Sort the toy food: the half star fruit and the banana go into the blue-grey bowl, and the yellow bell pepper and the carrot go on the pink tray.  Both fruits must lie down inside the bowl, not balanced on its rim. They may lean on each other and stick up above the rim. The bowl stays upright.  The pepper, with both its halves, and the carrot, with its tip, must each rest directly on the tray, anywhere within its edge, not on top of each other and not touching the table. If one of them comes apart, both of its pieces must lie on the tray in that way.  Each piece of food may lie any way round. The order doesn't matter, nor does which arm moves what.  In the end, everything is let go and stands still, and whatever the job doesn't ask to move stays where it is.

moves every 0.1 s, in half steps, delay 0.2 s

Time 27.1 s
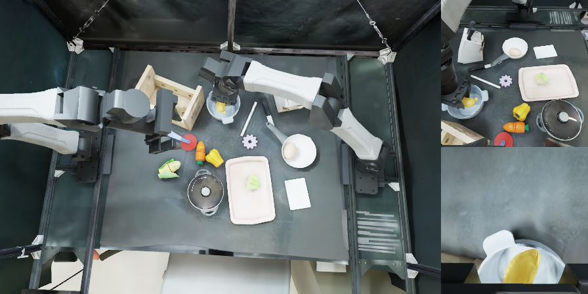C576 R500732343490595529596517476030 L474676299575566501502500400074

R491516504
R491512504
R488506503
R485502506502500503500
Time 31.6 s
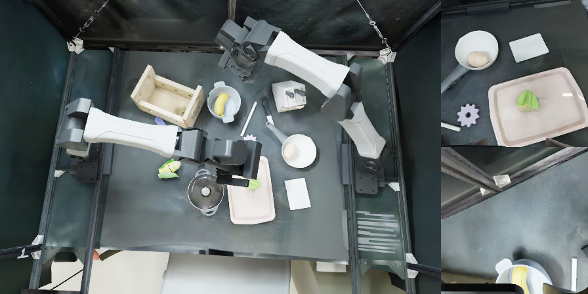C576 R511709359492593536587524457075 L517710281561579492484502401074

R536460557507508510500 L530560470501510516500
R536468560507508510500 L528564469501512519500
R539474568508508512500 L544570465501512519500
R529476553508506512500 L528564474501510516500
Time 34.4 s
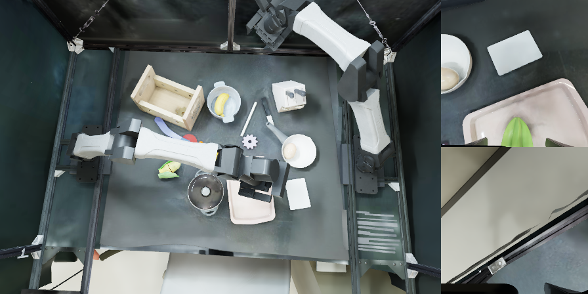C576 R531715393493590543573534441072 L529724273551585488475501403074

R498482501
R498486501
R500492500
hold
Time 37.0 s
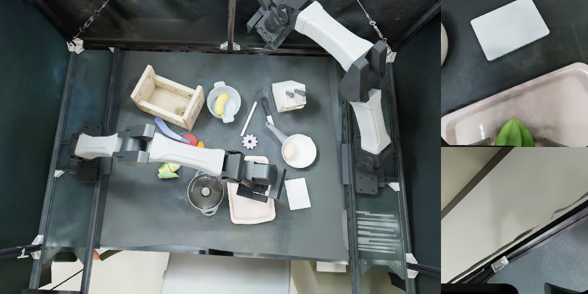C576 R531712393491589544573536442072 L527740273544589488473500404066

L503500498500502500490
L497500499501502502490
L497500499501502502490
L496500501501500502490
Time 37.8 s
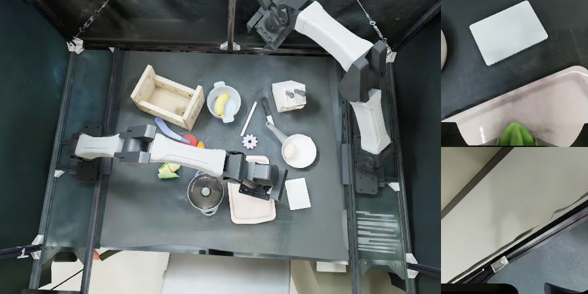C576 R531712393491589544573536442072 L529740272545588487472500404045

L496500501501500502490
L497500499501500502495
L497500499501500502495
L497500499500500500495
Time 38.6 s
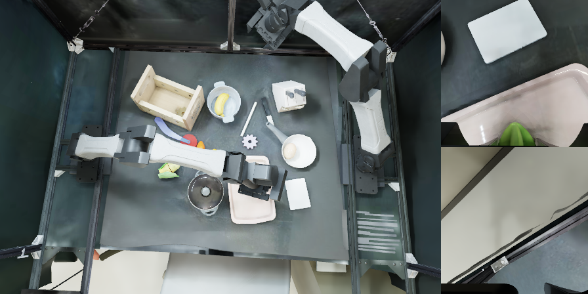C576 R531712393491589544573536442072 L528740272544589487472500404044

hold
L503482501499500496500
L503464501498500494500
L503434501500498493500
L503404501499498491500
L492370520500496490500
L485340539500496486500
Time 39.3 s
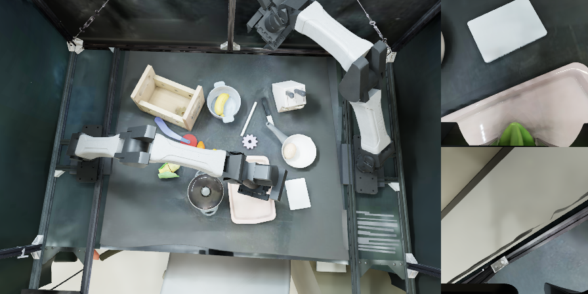C576 R531712393491589544573536442072 L527740272542590488472500404044

L489356537499496484500
L483372550499496484500
L473404567498496487500
L454432579500496493500
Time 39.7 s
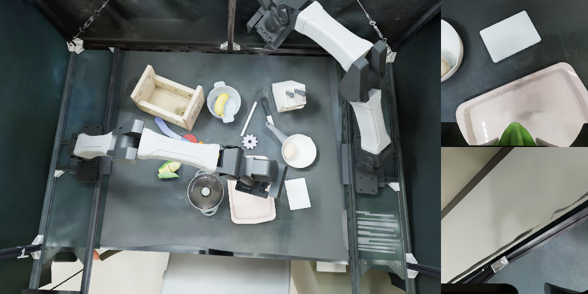C576 R531712393491589544573536442072 L526723275546588488472501404044

L467450561501496494500
L477444559499498488500
L480434557499500484500
L467430568497500485500
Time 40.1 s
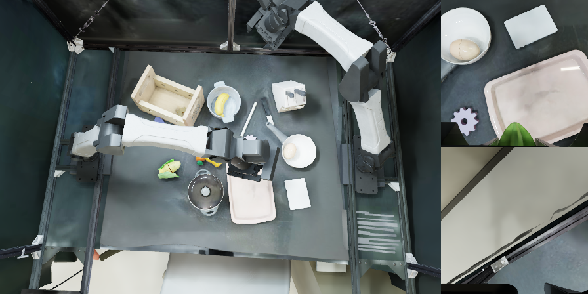C576 R531712393491589544573536442072 L519720287544589492476503403044

L481430551498500482500
L488432561497500481500
L489438566498500479500
L480444574498502482500
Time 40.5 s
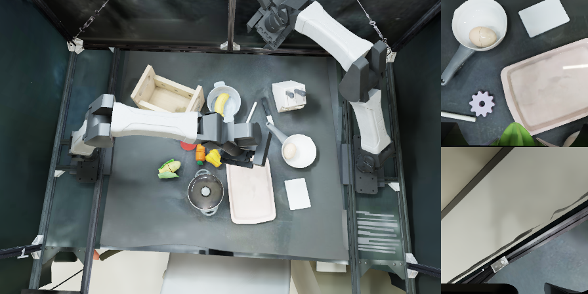C576 R531712393491589544573536442072 L513716296545589493477503403044

L486450558499500484500
L494448562498500482500
L496450565498502482500
L491452576499502484500
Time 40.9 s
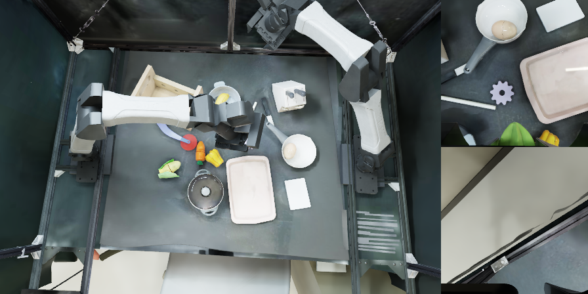C576 R531712393491589544573536442072 L510714307546589493479503402044

L494454559499502484500
L494456567502502484500
L496458565500504486500
L498458576500504486500
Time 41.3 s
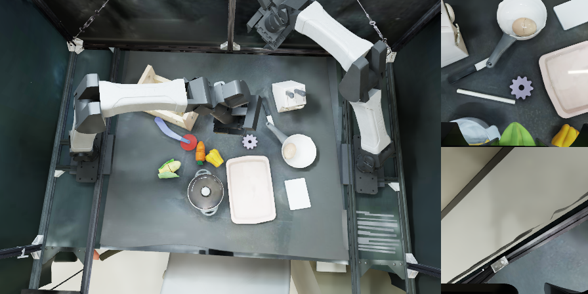C576 R531712393491589544573536442072 L509713319548588494481503402044

L500458558500502486500
L504466567502500484500
L506482566501502487500
L508490572501502487500
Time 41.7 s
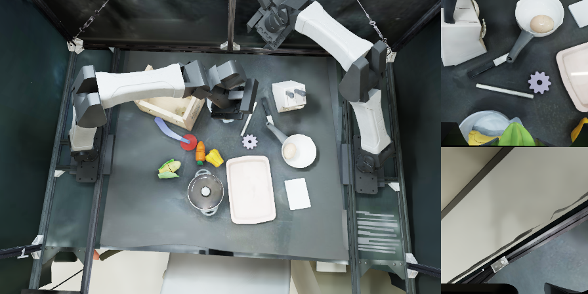C576 R531712393491589544573536442072 L507711329550587494482504402044

L511492560499502488500
L511508541500502490500
L513516520500504490500
L514520507500504490500
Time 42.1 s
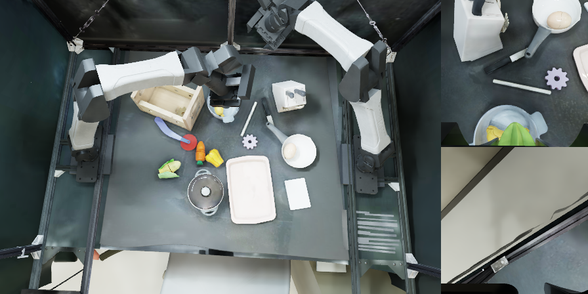C576 R531712393491589544573536442072 L506713339551586495483504402044

L512526504499502491500
L508526504498502494500
L509522503498502494500
L509518503498502494500
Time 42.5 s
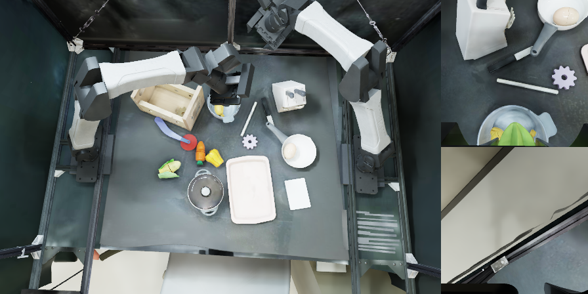C576 R531712393491589544573536442072 L507717340551586495482505402044

L509514503500502493500
L507516503498500494500
L507516503498500494500
L507512503498500494500
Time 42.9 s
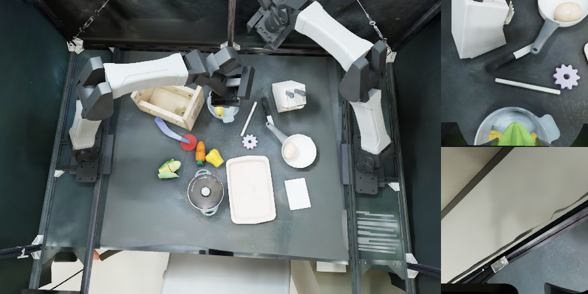C576 R531712393491589544573536442072 L508719340551586494481505402044

L507506503498500494500
L504500502498500494500
L504498502498500494500
L504498502498500494500
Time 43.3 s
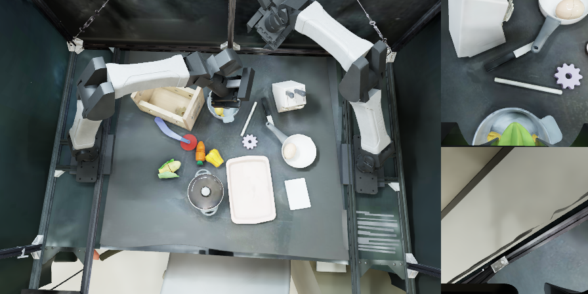C576 R531712393491589544573536442072 L508721340551586494481505402044

L504498502498500494500
L502496503
L502492503
L503490505
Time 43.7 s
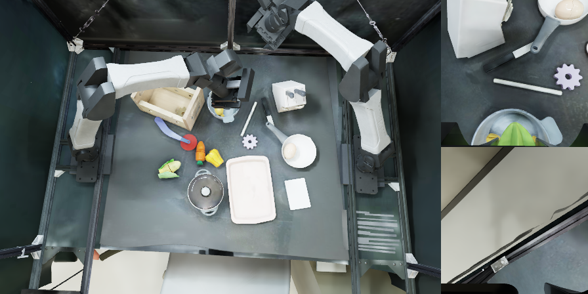C576 R531712393491589544573536442072 L508722339552585493481504402044

L502490503
L500490500
L499492498
L499492498
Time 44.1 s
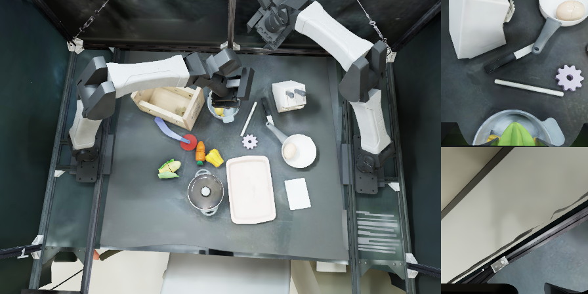C576 R531712393491589544573536442072 L508722340553584493481504402044

L500490500
L500488500
L500488500
L501494502
L501500504500500500500
L502510506499500503500
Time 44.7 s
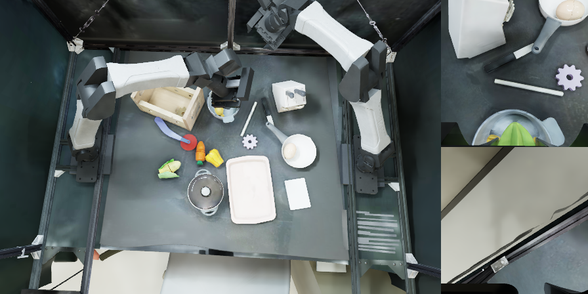C576 R531712393491589544573536442072 L508722340553584493481504402044

L501520509499500506500
L503532508497500507500
L502546506497500509500
L502560503496500512500
L501570502496500515500
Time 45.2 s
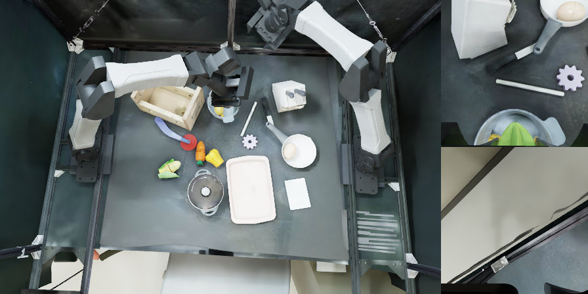C576 R531712393491589544573536442072 L508722341554584494482504402044

L502570503495500513500
L502560503496500512500
L502548503497500509500
L505542504498502508500
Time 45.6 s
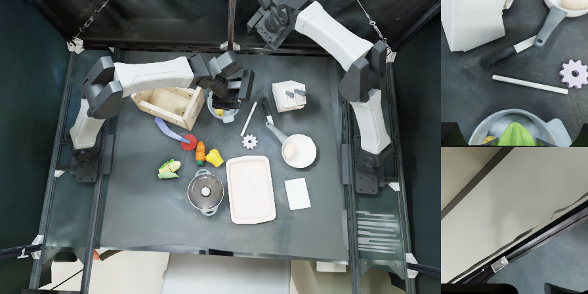C576 R531712393491589544573536442072 L508729341549587492482501402044

L505540504497502507500
L503542505498500508500
L501546502498500508500
L501544502498500508500
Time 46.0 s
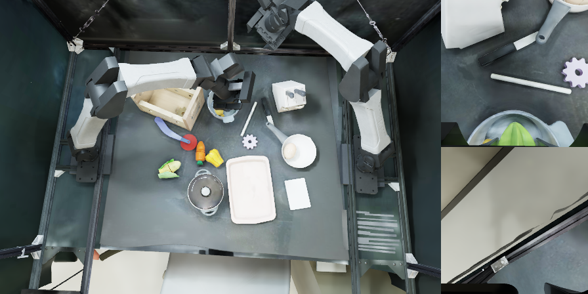C576 R531712393491589544573536442072 L508731341548587491481501402044

L502540503497500507514
L502536503499500506514
L502532503499500506509
L503532505
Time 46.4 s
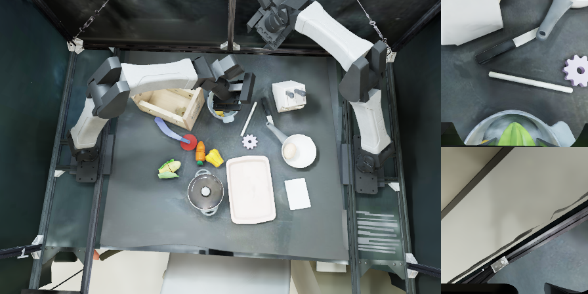C576 R531712393491589544573536442072 L508733341547588491481500402060

L503530505
L502528503
L499518503
L502504503
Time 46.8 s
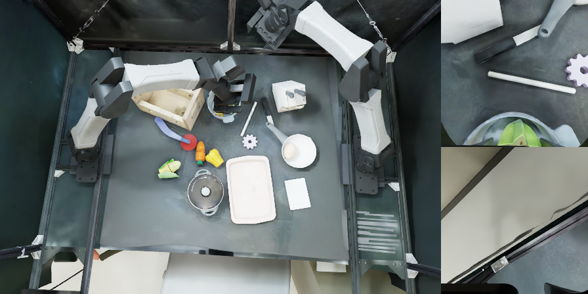C576 R531712393491589544573536442072 L508736341545589490481499402058

L502494503
L502494503
hold
hold
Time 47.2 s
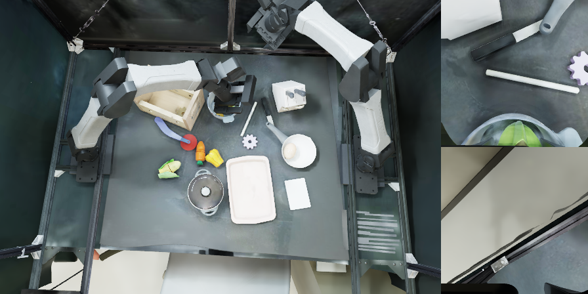C576 R531712393491589544573536442072 L508737341545589490481499402058

hold
L501482502502500496500
L501466502504500495500
L501438502505500489500
L501412502507500486500
L501372502508506480500
L497348499507512478500
L488354472504518485510
L481368443500524490510
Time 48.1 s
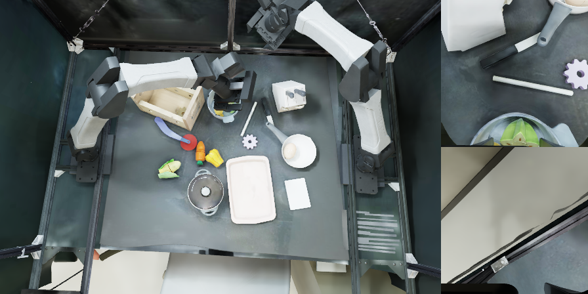C576 R531712393491589544573536442072 L509725342551586493480504402058

L467412411498524497510
L459452393497524502500
L458480381495524503500
L457498382494522506500
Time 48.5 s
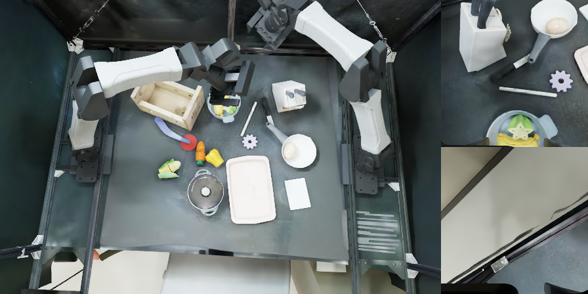C576 R531712393491589544573536442072 L508708336557582491472509404071

L459500393495520503500
L464492404497516499500
L469484405497516495500
L474478404497516492500
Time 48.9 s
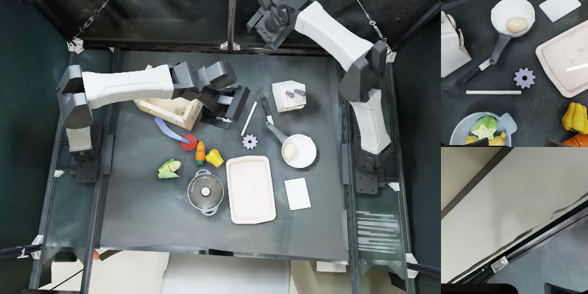C576 R531712393491589544573536442072 L502710319551585483461505408071

L475480406497514492500
L473498407498514494500
L473514414499512496500
L473524424499510496500
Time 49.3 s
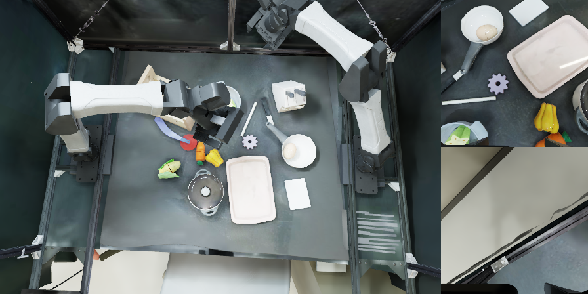C576 R531712393491589544573536442072 L498709305551583478452506413071

L481514450499506496500
L490516475499504496500
L500516490498502494500
L499522496
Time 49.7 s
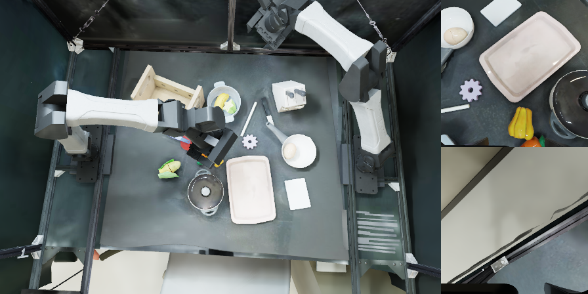C576 R531712393491589544573536442072 L495714295548584474446505416071

L494528494499502498500
L492528496
L494526494498504501500
L494528494
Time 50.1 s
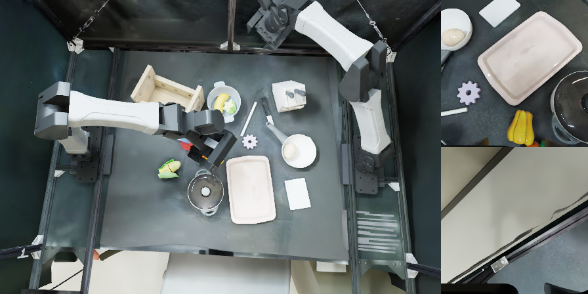C576 R531712393491589544573536442072 L495717295550583474446507416071

L491532494499506503500
L488538493499506506500
L486538493497506507500
L486532493497504507500
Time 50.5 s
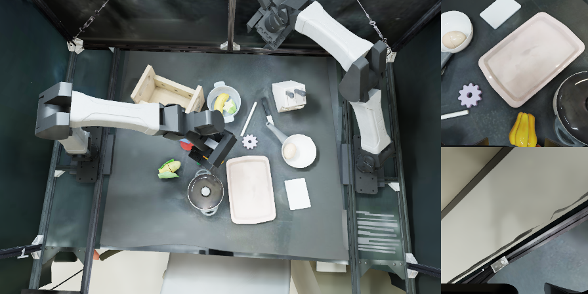C576 R531712393491589544573536442072 L496718295551582474445508417071

L486524490496502505500
L487520492
L487518492
L486518493496502505500
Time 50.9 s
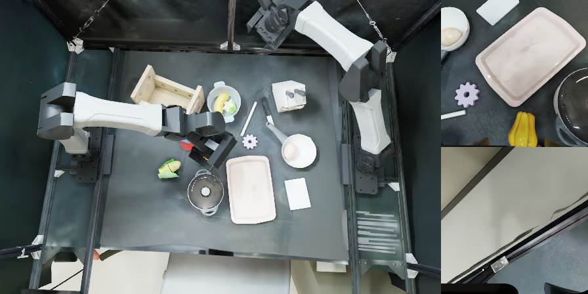C576 R531712393491589544573536442072 L496720295550583474444508418071

L484520491496502505500
L486516493496502505500
L491510494
L499502496
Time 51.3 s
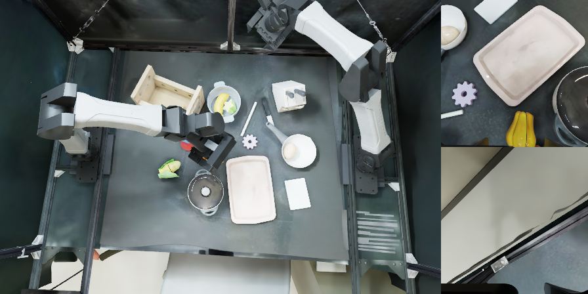C576 R531712393491589544573536442072 L495722295549583473443507418071

hold
hold
hold
L499526498502500506500
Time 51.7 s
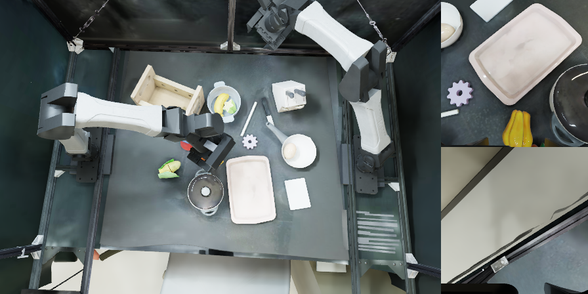C576 R531712393491589544573536442072 L494722294548583472443506418071

L499552498501500512500
L497566499501500516500
L497566499501500516500
L500548500502500511500
L507530500503500505500
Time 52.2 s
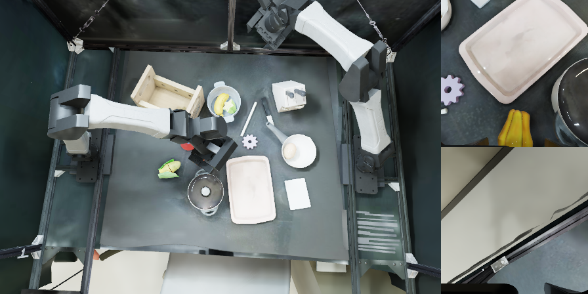C576 R531712393491589544573536442072 L493733294541587472443500418071

L512518499
L513514501503500501500
L514506503503500498495
L511500502503500498495
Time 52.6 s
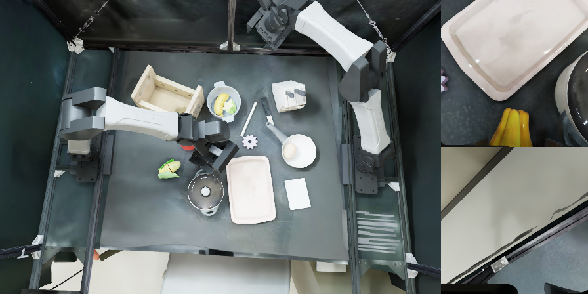C576 R531712393491589544573536442072 L492738294537588472443498418071

L513492501503500498490
L514488503502500496490
L514488503502500496495
L513490501502500496490
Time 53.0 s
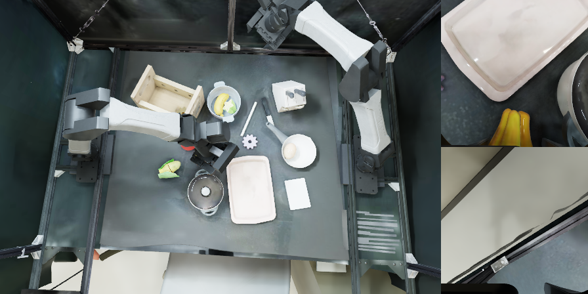C576 R531712393491589544573536442072 L492740294536589472443497418051

L513490501503500498490
L508494502503498498490
L504496502502498499490
L497500502501500502495
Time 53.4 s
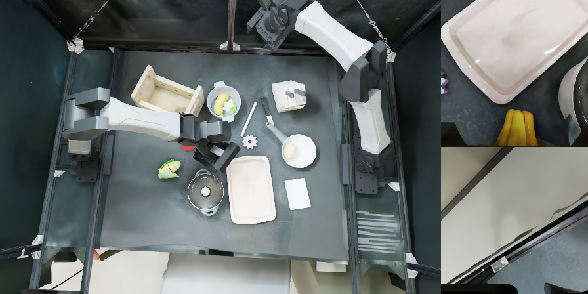C576 R531712393491589544573536442072 L494738294538588472443499418047

L496500501501500502490
L496500501501500502495
L496500501501500502495
L496486498501500497495
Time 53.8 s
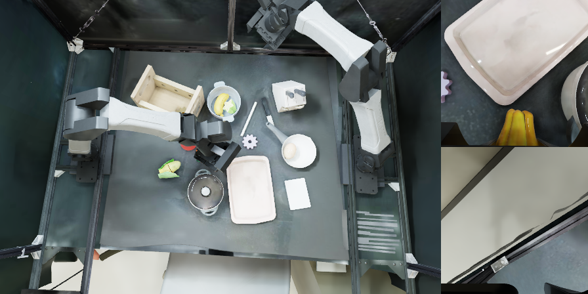C576 R531712393491589544573536442072 L494738295538588473443499418044

L499468498499500496505
L499446498499500488500
L500426500499500484500
L504394499499500474500
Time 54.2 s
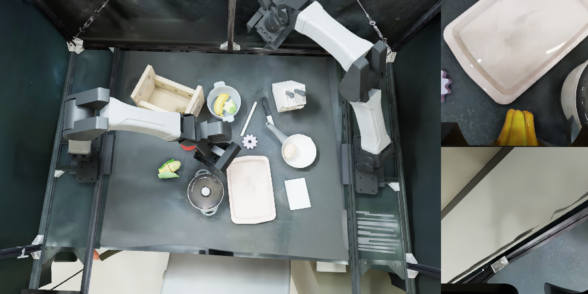C576 R531712393491589544573536442072 L494738295537589473443499418044

L502380499500500471500
L494414499498500479500
L489456498498500489500
L484492498
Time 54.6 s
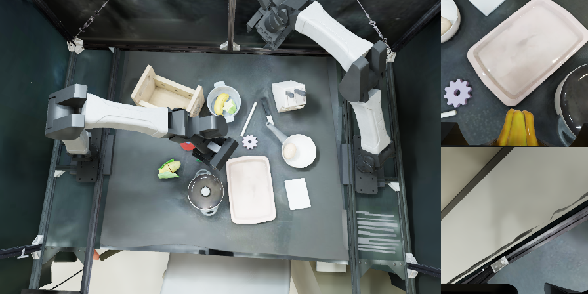C576 R531712393491589544573536442072 L496721295550582474444508418044

L482508498
L484506498
L487504499
L491500497
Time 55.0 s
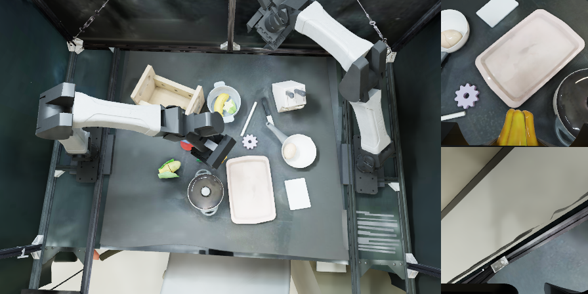C576 R531712393491589544573536442072 L496721295551582474444508418044

L496492498
L501488497
L501488497
L501492497
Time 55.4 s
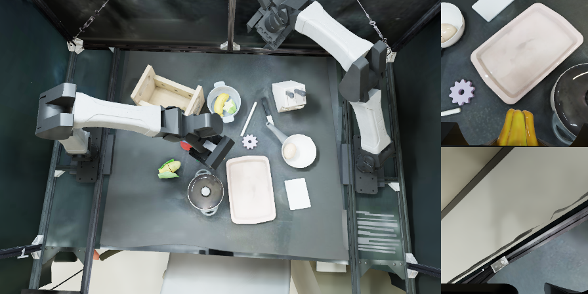C576 R531712393491589544573536442072 L494722294549583473443507418044

hold
hold
hold
hold
